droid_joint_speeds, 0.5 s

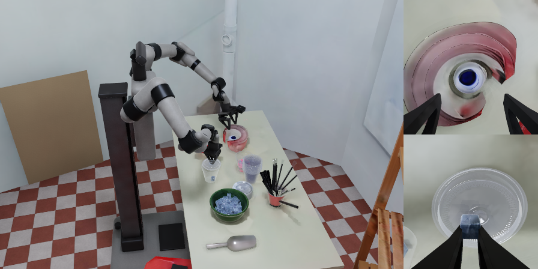R joints -42 40 -79 -111 -45 14 -71, 321 -33 32, -1 -2 -100, 56 83 -2, 15. L joints -67 46 -83 -91 71 38 -3, 456 161 126, 28 -25 -93, -66 -75 0, 66. Camera 63 -1591 1285, 11 82 -56, 99 -13 0

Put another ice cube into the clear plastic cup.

[0.01, -0.02, -0.01, 0.01, -0.01, 0.03, -0.02, 0.70, 0.00, 0.00, 0.00, 0.00, 0.00, 0.00, 0.00, 0.27]
